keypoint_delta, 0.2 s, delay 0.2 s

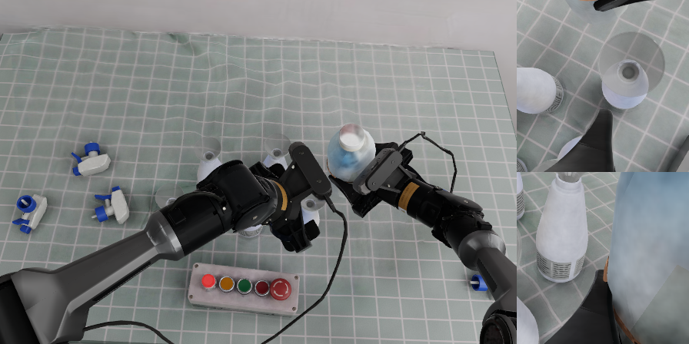R 185 712 371, -62 42 66, 67 -17 73, 77. L 80 651 259, 43 86 28, 45 6 -89, 69. Camera 861, 3 90 44, 100 -3 0

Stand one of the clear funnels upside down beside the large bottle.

R470499565511489522504496498 L485504518516492518495492517
